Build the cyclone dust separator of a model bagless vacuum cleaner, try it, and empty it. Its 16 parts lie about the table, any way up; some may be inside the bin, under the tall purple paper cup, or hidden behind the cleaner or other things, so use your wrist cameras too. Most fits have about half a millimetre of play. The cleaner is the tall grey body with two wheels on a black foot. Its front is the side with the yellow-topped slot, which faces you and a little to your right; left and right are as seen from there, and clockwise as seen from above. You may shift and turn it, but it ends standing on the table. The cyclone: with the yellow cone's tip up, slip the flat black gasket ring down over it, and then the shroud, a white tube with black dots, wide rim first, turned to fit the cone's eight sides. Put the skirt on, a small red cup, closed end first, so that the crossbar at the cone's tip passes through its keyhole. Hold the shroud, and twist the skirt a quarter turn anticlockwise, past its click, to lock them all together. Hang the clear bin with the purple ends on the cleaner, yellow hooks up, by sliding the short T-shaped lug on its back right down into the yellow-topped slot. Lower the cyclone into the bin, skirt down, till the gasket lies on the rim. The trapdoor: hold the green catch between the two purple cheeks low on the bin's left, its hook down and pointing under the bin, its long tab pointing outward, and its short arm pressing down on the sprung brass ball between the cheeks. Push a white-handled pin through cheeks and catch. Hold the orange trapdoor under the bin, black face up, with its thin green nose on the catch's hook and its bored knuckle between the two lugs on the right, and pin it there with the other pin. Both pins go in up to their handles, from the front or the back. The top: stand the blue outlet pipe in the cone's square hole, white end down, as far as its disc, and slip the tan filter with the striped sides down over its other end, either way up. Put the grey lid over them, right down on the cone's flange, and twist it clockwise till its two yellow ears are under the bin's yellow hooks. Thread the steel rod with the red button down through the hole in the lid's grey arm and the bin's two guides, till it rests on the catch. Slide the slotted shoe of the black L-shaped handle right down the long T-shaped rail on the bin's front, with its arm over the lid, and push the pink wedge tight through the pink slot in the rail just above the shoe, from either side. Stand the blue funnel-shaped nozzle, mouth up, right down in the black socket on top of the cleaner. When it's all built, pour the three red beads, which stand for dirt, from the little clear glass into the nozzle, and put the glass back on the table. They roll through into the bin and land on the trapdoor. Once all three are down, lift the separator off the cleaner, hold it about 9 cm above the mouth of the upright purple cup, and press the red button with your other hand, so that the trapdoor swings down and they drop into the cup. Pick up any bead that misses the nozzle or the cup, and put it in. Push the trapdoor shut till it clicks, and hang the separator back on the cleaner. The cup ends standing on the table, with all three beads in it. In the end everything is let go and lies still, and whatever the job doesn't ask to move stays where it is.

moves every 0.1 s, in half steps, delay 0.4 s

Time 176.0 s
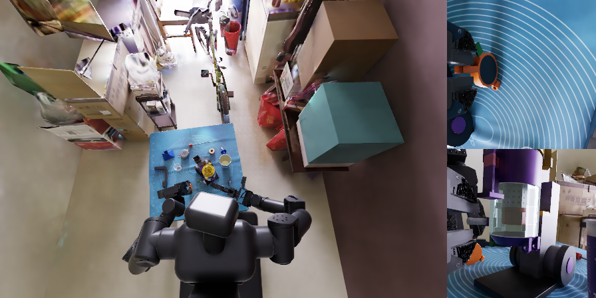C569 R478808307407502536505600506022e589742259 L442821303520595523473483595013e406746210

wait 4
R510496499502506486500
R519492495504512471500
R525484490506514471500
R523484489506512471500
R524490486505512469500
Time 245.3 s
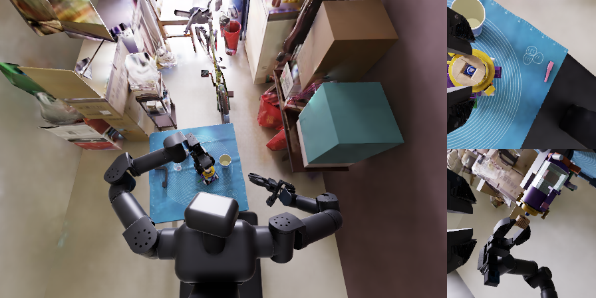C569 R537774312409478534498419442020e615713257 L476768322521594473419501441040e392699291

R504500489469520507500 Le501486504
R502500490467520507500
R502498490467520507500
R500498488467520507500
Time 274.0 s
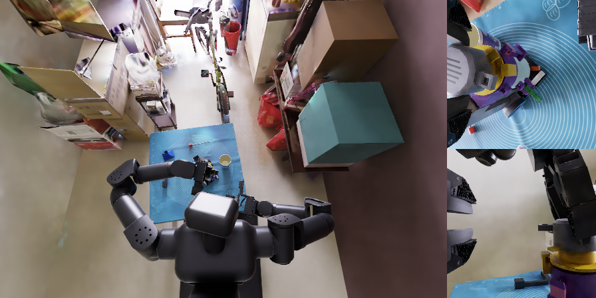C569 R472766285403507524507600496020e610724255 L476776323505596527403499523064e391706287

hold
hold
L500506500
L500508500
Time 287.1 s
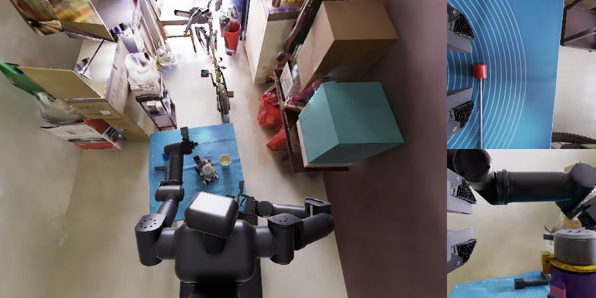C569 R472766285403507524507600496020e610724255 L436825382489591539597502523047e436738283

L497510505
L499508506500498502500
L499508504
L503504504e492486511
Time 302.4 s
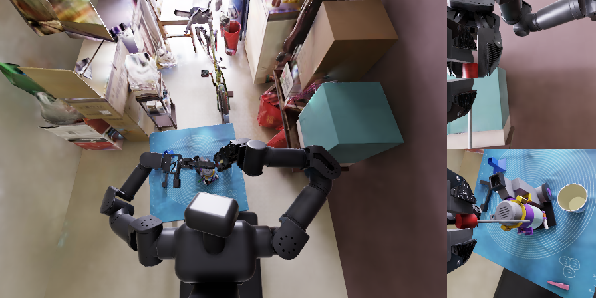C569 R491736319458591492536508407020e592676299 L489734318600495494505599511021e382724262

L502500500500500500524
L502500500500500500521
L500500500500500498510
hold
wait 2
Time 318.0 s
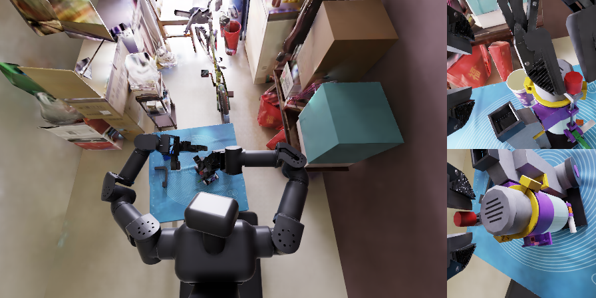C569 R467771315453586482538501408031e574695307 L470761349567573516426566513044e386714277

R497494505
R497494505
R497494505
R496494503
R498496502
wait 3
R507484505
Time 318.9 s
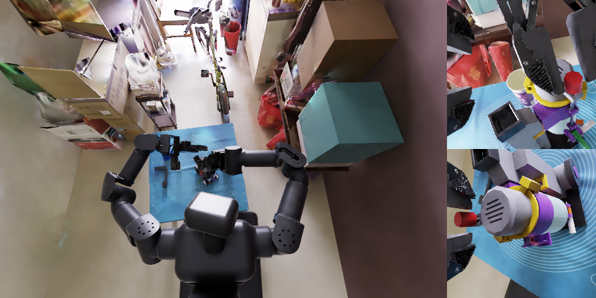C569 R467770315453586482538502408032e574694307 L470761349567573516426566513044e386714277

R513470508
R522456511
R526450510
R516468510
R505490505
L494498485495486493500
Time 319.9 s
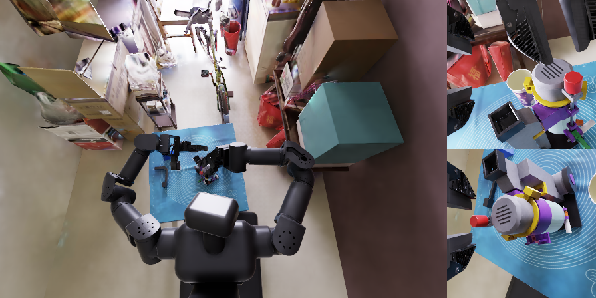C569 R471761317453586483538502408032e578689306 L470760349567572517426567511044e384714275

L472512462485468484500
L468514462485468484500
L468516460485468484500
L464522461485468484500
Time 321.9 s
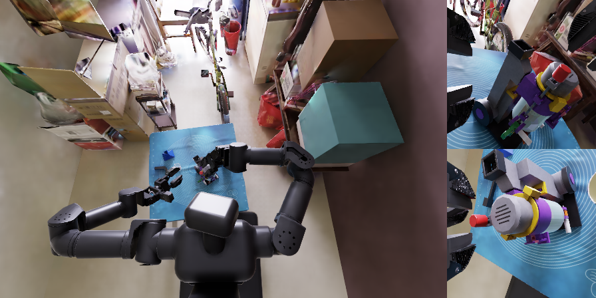C569 R472761317453586482538502408032e578689306 L433779319552550569519572433039e362679238

L454544477485468484500
L457544480485466484500
L457544482485466484500
L459542484487468484500
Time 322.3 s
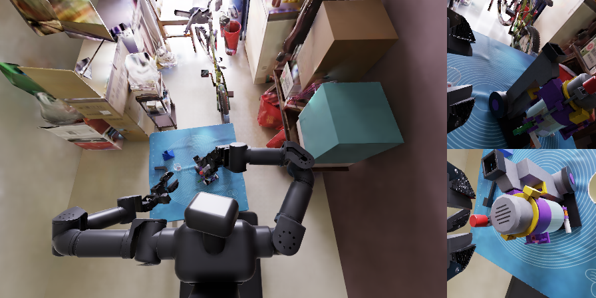C569 R472761317453586482538502408032e578689306 L423788314542552575543561434039e362681238

L459542486487468484500
L462544487485468484500
L464544491487466484500
L467542495487466482500
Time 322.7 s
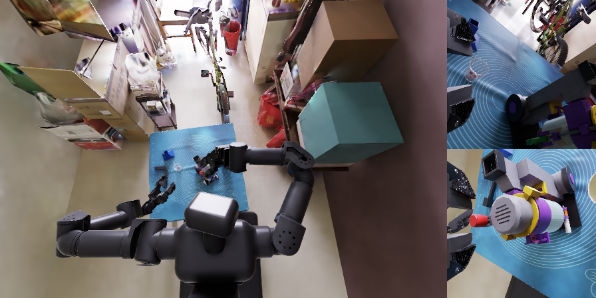C569 R472761317453586482538502408032e578689306 L414796311529555578565549441039e362686236

L469542497487468482500
L470542502487468484500
L475542506487468484500
L478538515487468484500
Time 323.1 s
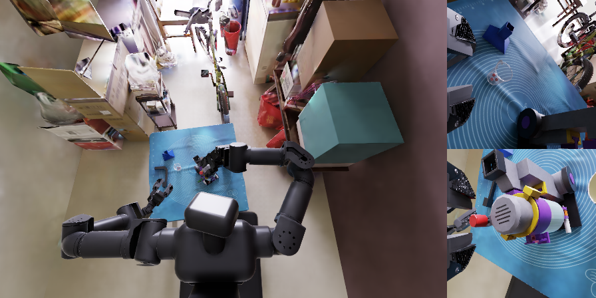C569 R472761317453586482538502408032e578689306 L406805310517559579583535456039e363692234

L479538519487468484500
L485532524490470485500
L489528524492474487500
L493520521492480489500
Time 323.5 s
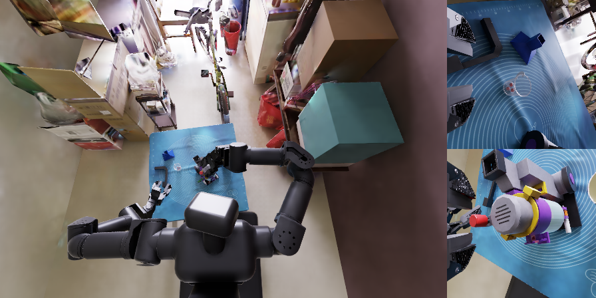C569 R472761317453586482538502408032e578689306 L400814310507566575595520474039e364698232

L494516517495484493500
L496512517497488494500
L498512512495490495500
L498508512497492496500
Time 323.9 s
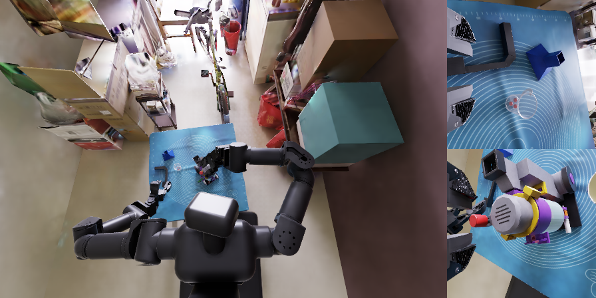C569 R472761317453586482538502408032e578689306 L397820313499571570599508493039e365705231

L500506512499492496500
L497508509497492496500
L497506509497494496500
L498506510497494496500
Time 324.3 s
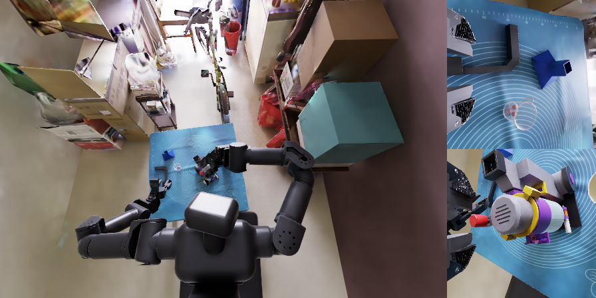C569 R472761317453586482538502408032e578689306 L396823316496574568600504501039e367708232

L499504506
hold
Le503504491
Le503504491
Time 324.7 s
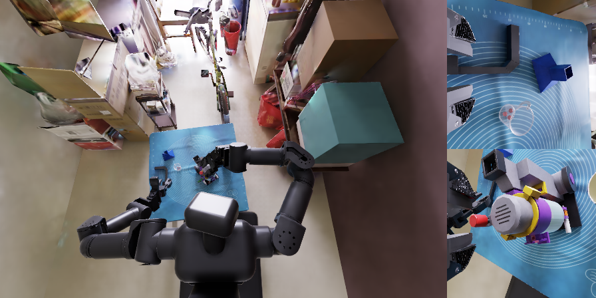C569 R472761317453586482538502408032e578689306 L396825318495575566600501506039e367710232

hold
hold
hold
hold
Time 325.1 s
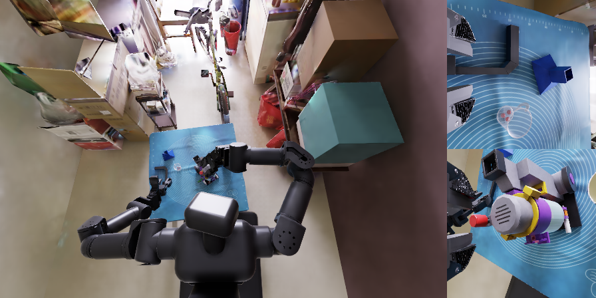C569 R472761317453586482538502408032e578689306 L396825318495575566600501508039e368710231

L501512510
L499524520
L497516519
L496510517
L496514517
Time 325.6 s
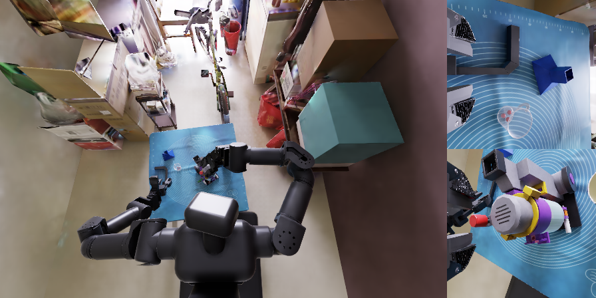C569 R472761317453586482538502408032e578689306 L396825318495575566600500507039e368711231

L496516517
L496510513
L498508510
L498508510
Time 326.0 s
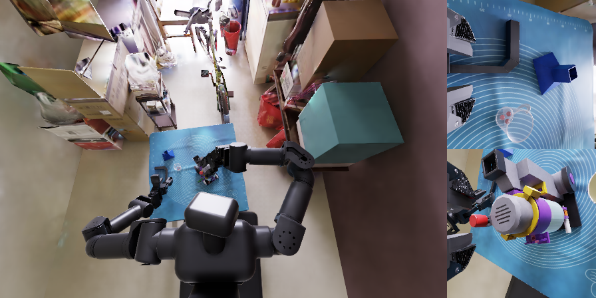C569 R472761317453586482538502408032e578689306 L396829321495575566600500507039e370715231

L498508510
L497504507
L499504504
L499506506
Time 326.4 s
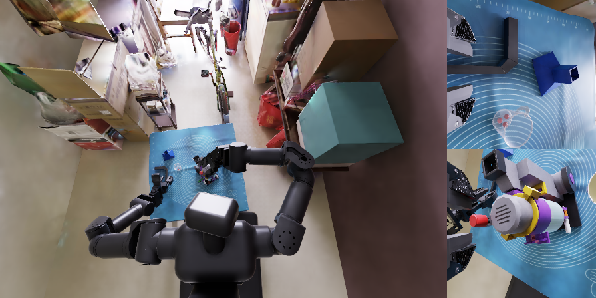C569 R472761317453586482538502408032e578689306 L396832324495575566600500507039e372718232

L497508507
L497506505
hold
hold
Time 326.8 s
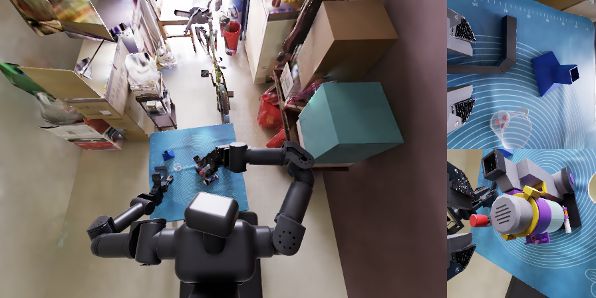C569 R472761317453586482538502408032e578689306 L396833325495575566600500507039e372720232

L500500500500500500461
L500502500500500500461
L500500500500500500470
L500500500500500500489
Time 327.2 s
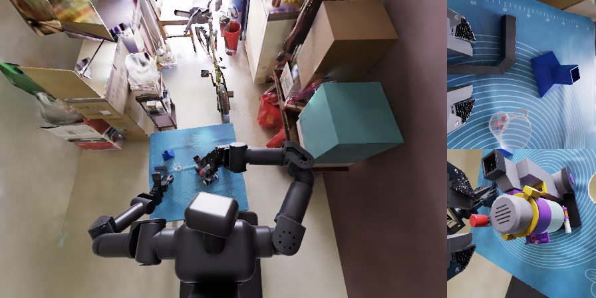C569 R472761317453586482538502408032e578689306 L396833326495575566600500508039e373721232

L498500498500500500489
L498500498500500500489
hold
hold
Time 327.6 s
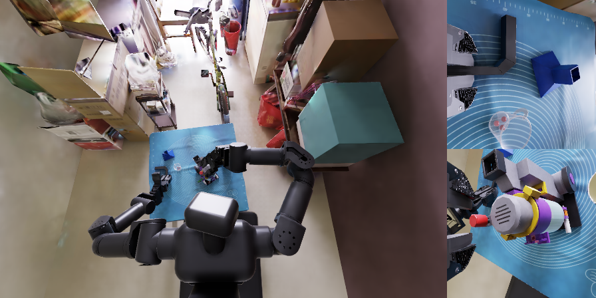C569 R472761317453586482538502408032e578689306 L396833326495575566600500507012e373720233

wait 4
L500486500
L500472500
L501462504
L501462504
L503460495504504499490
L504456485508508499490
L514452472514512496490
L527450462517518493490
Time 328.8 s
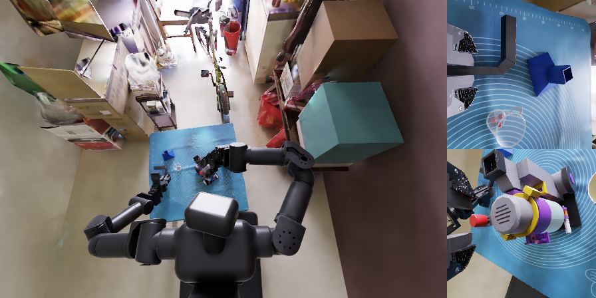C569 R472761317453586482538502408032e578689306 L396828325495575566600500507012e370716232

L531458453515518494490
L536462454514516496490
L546462457514516496490
L550462456514516496490
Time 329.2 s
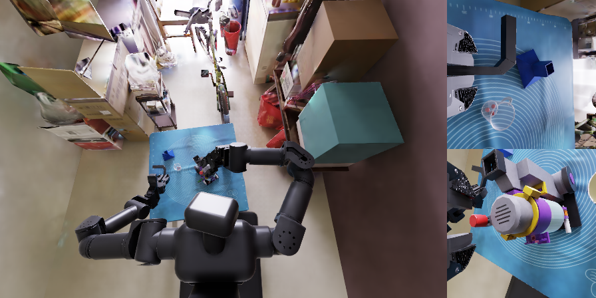C569 R472761317453586482538502408032e578689306 L398818322501569572600498501012e367708231

L528480472508510497490
L530482473508508497490
L544470471512512496490
L557468463511514494490
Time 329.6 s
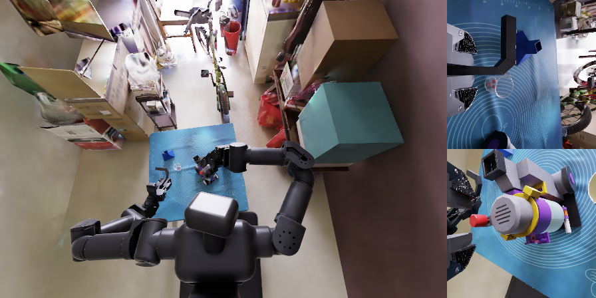C569 R472761317453586482538502408032e578689306 L406809314512560579599495488012e365701230

L533480477508508497490
L535482479508508497490
L549474475512510496490
L560470467512512496490
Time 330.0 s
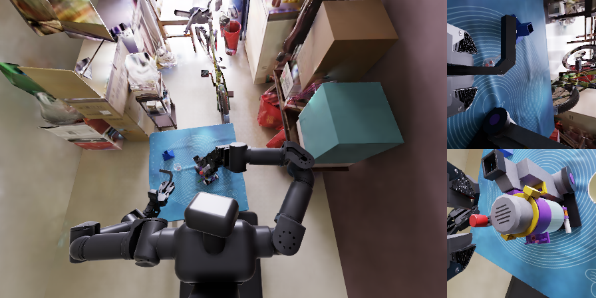C569 R472761317453586482538502408032e578689306 L414804308520554582598494480012e364700229

L537482478506506497490
L538482480508506497490
L553474476512510496490
L564474468511512494490
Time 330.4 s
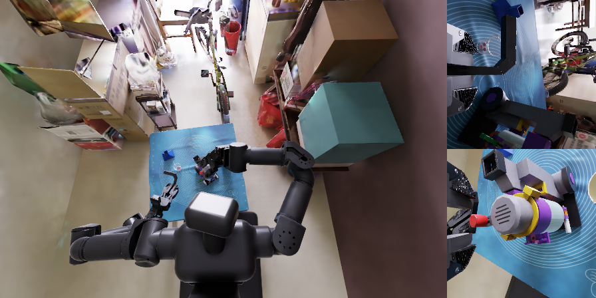C569 R472761317453586482538502408032e578689306 L422799303527548584596493472012e365701227

L538484482508506497490e505510479
L538484482508506497490e507512477
L553476478510510497490
L565472472511512494490
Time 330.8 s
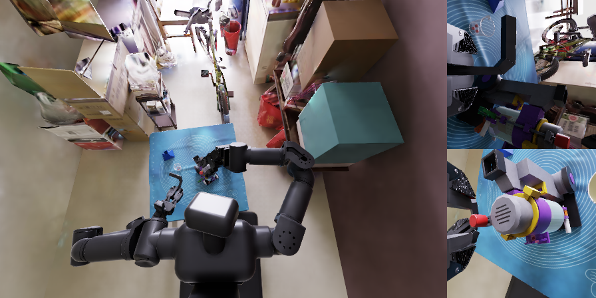C569 R472761317453586482538502408032e578689306 L432794298534541584594494465012e365703225

L536484486508506497490
L538486484508506497490
L553478478510510497490
L565476472512510496490
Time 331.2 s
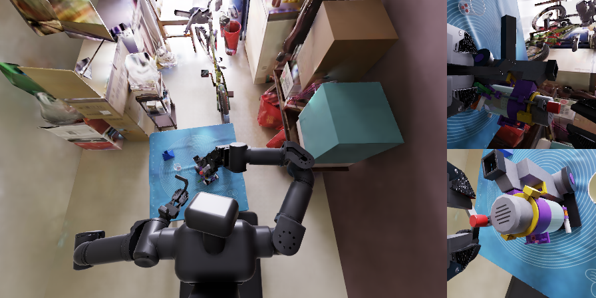C569 R472761317453586482538502408032e578689306 L442790293541535584591494459012e367705222

L538486484508506497490
L540486484508506497490
L554480480512510496490
L567476476512512496490
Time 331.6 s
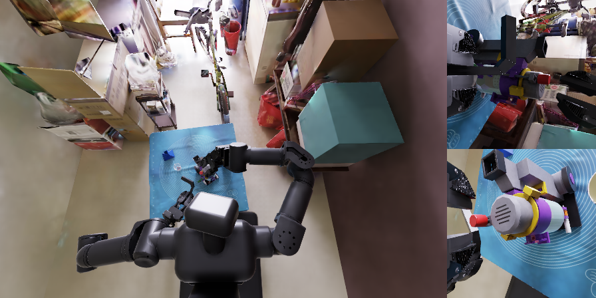C569 R472761317453586482538502408032e578689306 L451786289547528584588495452012e368709219

L539486488508506497490
L541482488508506497490e517518477
L556480484512512496490e522524472
L565476478513512494490
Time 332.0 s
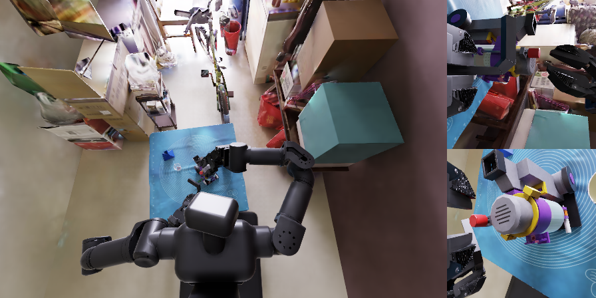C569 R472761317453586482538502408032e578689306 L461783285553522582584496447012e371713216

L537486490510506497490
L541488490510508499490
L557484488514512498490
L570480483515514494490
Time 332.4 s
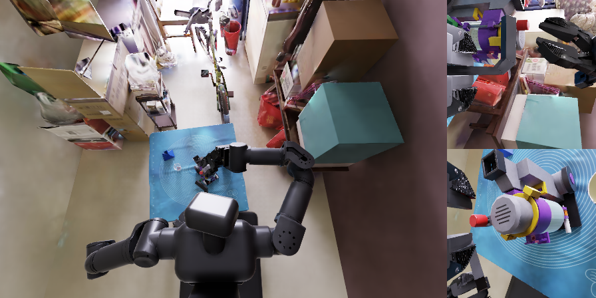C569 R472761317453586482538502408032e578689306 L472779281559515579580498440012e374717212

L541488492510508497490
L542488498512510496490
L560486497518516495490
L562484497517516493490
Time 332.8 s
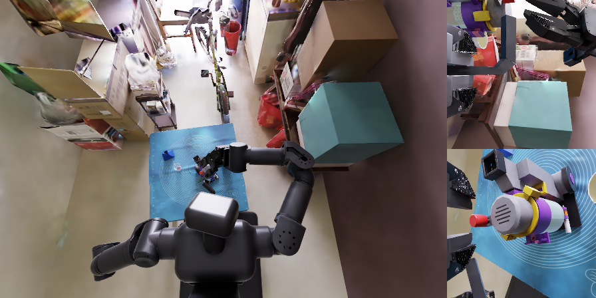C569 R472761317453586482538502408032e578689306 L482776277566507575575501434012e378722209

L558492510521518493490e546550507
L560498519527524492490e554560520
L541510544529524492490
L525518561529524492490
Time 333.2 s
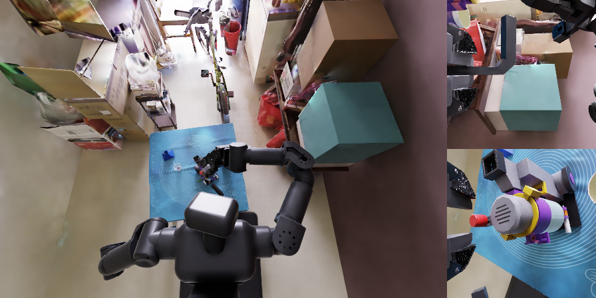C569 R472761317453586482538502408032e578689306 L493774275573498569569506428012e384729209

L501516573518514495490
L485506577508504497490
L481500561506502497490
R513486476494510503500 L486498553
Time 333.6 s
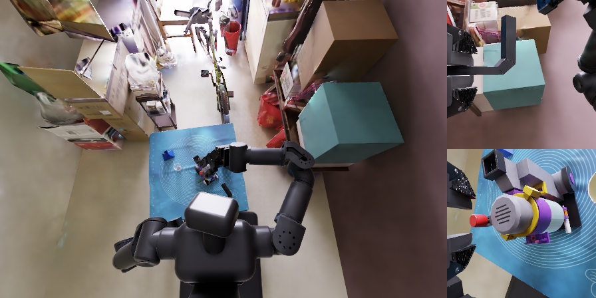C569 R472761317453586482538502408032e578689306 L503775279583483553555515418012e393739214

R525472452488522504500 L485498549
R523472454490522501500 L486496543
R526472456490522503500 L493496523
R535470452488526504500 L499496506
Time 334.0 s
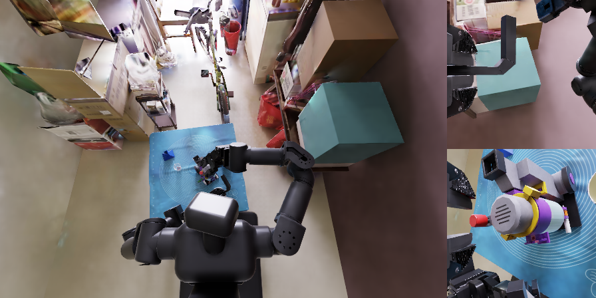C569 R472761316452586482537501407032e579690305 L501777292585478548552519417012e397745225

R529478465490520503500 L502498500
R531480467490522503500
R545480461486530502500e555498461
R533486475492518501500e540490472
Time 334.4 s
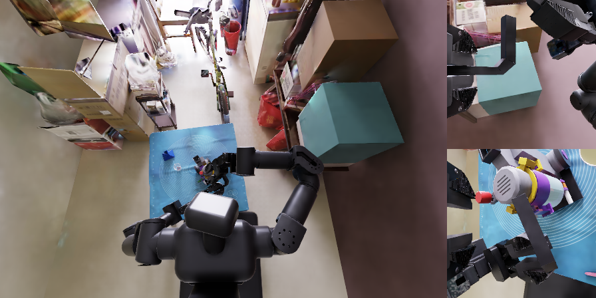C569 R478756306448584484519493402032e587692301 L498777298585478548552519417012e397745229

R534488483492520503505
R546486471486530504505
R556492469484534502505
R552494472484534504500
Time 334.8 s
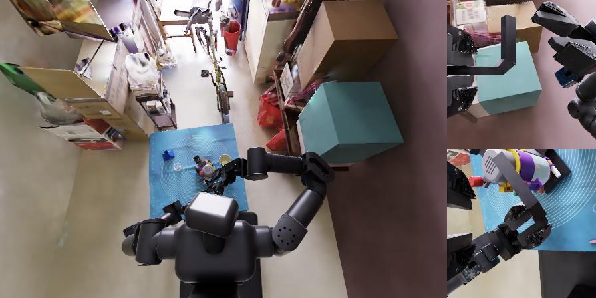C569 R486752298444581486502484401032e597694294 L498777298585478548552519417012e397745229

R549498477484534504500
R547502477484534502500
R542508484484534502500
R539514488482534503500
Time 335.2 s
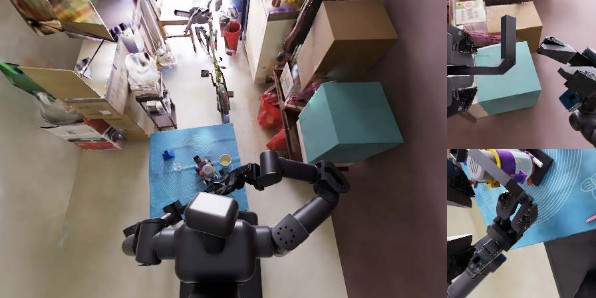C569 R495750293439579490482474405037e608692283 L499776298585477548552519417012e397745229

R530524496482534503500
R523530505482536503500
R514536512482532503500
R507538517486526502500
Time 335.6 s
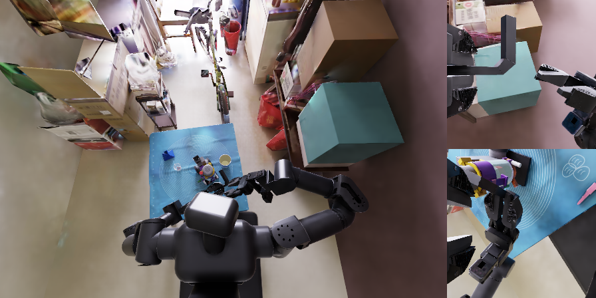C569 R505750289436576497459463416037e619689267 L499776298585477547552520417012e397745229

R503534520488522502500
R501520510492512501500
R499514508496508501500
R496514513496508501500
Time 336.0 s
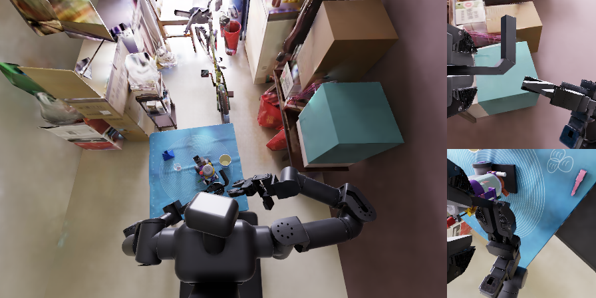C569 R508756291434575504443453433037e622688258 L499776298585477547552520417012e397745229

R496516511496508501500
R498514510496506501500
R499512506496504501500
R497510509498504500500
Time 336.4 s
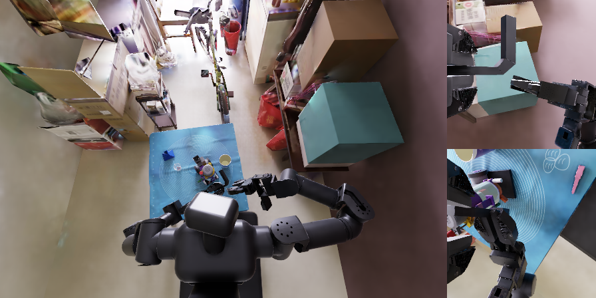C569 R508760294434575507437450441037e622689258 L499776298585477547552520417012e397745229

R497508507498504500500
R497508507498504500500
R499508506498504500500
R499506504
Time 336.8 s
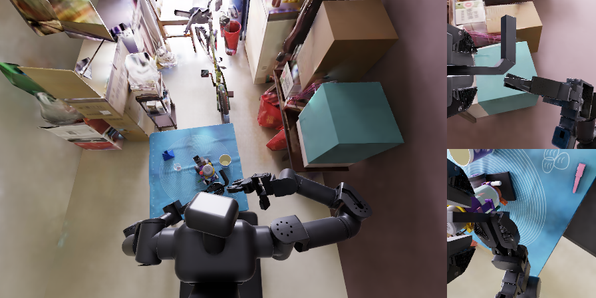C569 R508762296434575508435448445037e622691259 L499776298585477547552520417012e397745229

R500504502
hold
hold
hold
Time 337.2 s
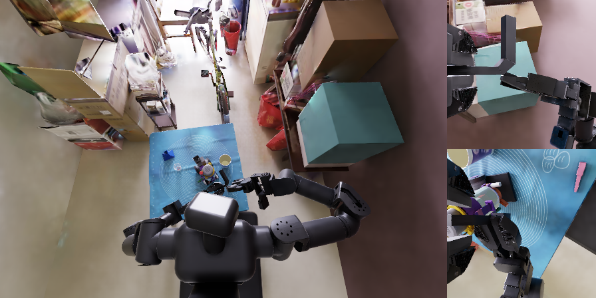C569 R508764297434574508434447447037e622692259 L499776298585477547552520417012e397745229

R490512503
R481524505
R484518500
R488516500500500498500
R486518502
R484518500
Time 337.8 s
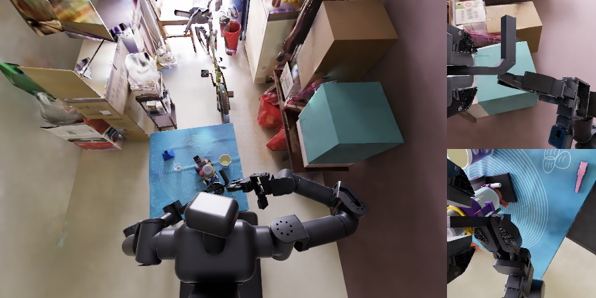C569 R506766298434574509434447447037e621693260 L499776298585477547552520417012e397745229

R490512501
R492510501
R492510501
R492510501
